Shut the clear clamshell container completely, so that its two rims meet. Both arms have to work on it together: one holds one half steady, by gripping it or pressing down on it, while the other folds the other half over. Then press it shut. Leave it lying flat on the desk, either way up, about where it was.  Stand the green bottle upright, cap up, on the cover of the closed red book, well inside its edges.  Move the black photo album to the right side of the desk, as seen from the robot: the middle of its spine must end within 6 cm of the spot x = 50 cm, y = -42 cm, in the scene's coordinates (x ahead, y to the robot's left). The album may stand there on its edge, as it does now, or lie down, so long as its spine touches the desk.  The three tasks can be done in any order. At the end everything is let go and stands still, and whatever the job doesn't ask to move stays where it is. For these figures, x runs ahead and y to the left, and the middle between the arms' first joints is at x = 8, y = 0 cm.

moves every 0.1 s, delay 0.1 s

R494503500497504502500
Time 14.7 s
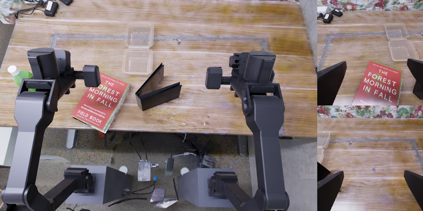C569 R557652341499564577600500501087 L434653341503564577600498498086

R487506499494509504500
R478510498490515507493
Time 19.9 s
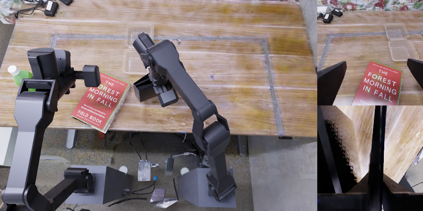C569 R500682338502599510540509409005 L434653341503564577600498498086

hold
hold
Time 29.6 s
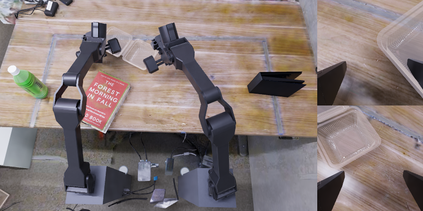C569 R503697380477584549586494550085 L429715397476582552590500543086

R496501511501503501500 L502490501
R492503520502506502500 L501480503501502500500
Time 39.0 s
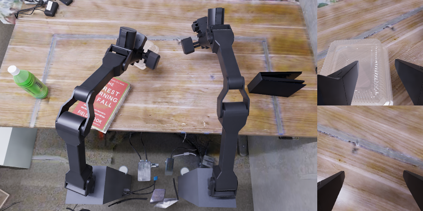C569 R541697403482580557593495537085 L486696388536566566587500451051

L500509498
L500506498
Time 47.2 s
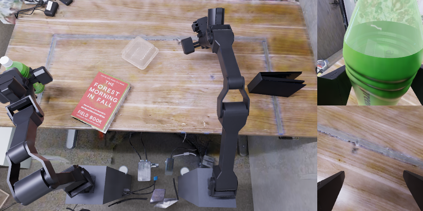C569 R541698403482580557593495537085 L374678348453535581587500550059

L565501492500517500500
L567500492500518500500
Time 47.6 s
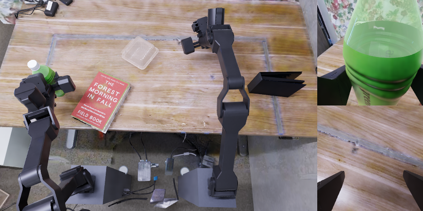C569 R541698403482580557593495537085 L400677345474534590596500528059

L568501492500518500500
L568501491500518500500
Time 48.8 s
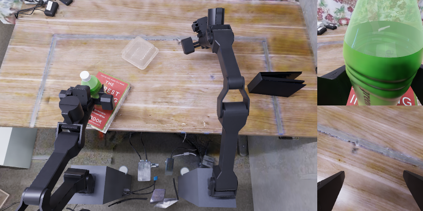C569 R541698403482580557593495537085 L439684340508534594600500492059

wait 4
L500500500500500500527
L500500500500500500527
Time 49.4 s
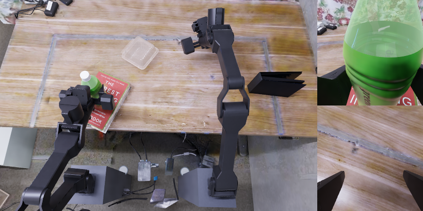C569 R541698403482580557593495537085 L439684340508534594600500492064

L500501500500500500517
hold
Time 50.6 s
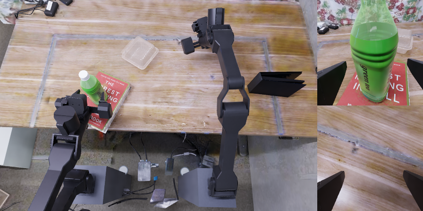C569 R541698403482580557593495537085 L438680330508534594600500492086

L498492472
L498493476
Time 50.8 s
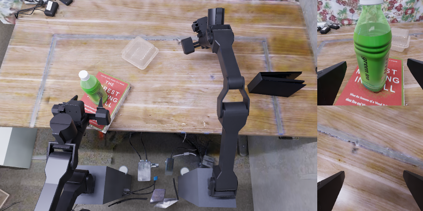C569 R541698403482580557593495537085 L438679324508534594600500492086

L499495487
L500498496
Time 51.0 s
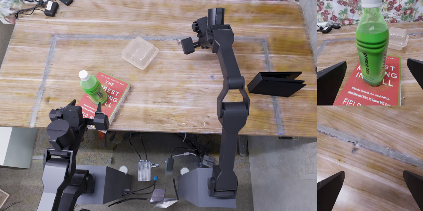C569 R541698403482580557593495537085 L437677320507534594600500492086

hold
hold
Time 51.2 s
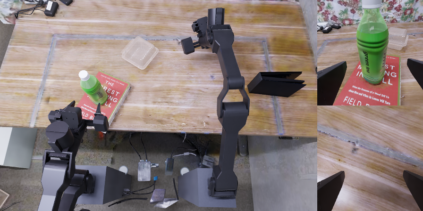C569 R541698403482580557593495537085 L437677319507534594600500492086

hold
hold
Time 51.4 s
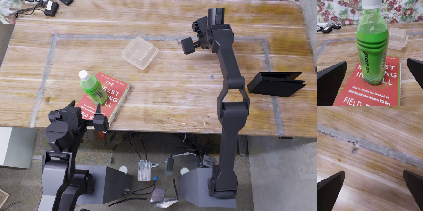C569 R541698403482580557593495537085 L437677319507534594600500492086

hold
hold
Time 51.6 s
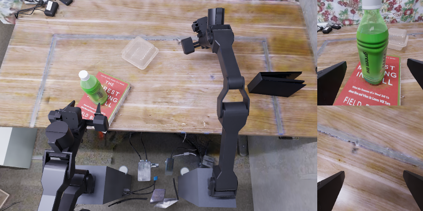C569 R541698403482580557593495537085 L437677319507534594600500492086

hold
hold
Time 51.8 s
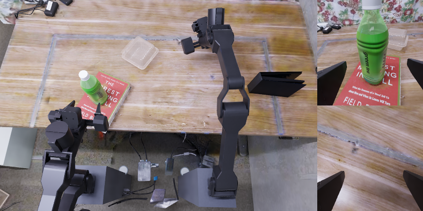C569 R541698403482580557593495537085 L437677319507534594600500492086

hold
hold
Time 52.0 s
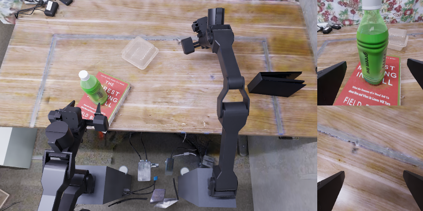C569 R541698403482580557593495537085 L437677319507534594600500492086

hold
hold
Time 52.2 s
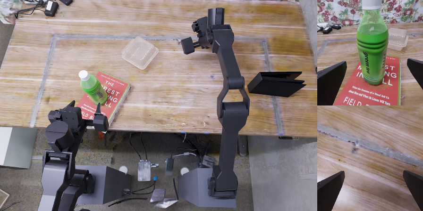C569 R541698403482580557593495537085 L437677319507534594600500492086

hold
hold
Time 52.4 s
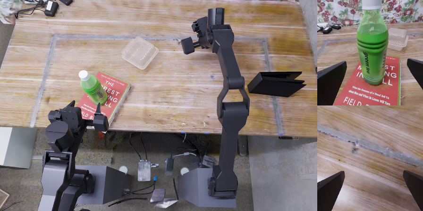C569 R541698403482580557593495537085 L437677319507534594600500492086

done
